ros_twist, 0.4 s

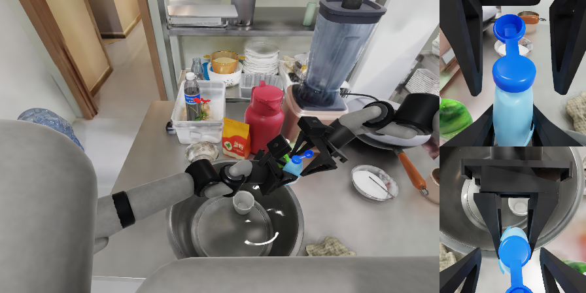R 411 -147 225, -15 63 -76, 97 24 0, 55. L 412 -134 184, 20 -92 -33, -98 -22 1, 31. Base. Camera 67 56 645, 69 -1 -72, -1 -100 0

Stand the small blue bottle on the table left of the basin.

right_twist: {linear: {x: 0.079, y: -0.118, z: 0.018}, angular: {x: 0.04, y: -0.05, z: -0.44}}
right_gripper: {position: 0.067}
left_twist: {linear: {x: 0.003, y: 0.172, z: 0.007}, angular: {x: 0.00, y: -0.02, z: 0.06}}
left_gripper: {position: 0.000}
cmd_vel: {linear: {x: 0.000, y: 0.000}, angular: {z: 0.000}}
